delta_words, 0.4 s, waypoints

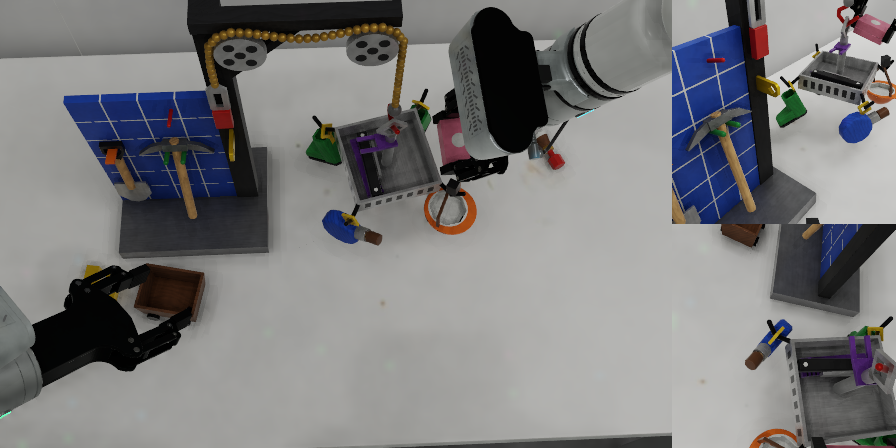R 110 627 355, -37 91 21, -12 -27 96, 44. L -164 653 206, 58 59 56, 69 0 -72, 53. Camera 794, 0 92 40, 100 0 0

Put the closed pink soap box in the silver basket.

R left 30 down 10 away 11 tipaway 1 ccw 8 tipleft 1 close 12 L right 0 open 1
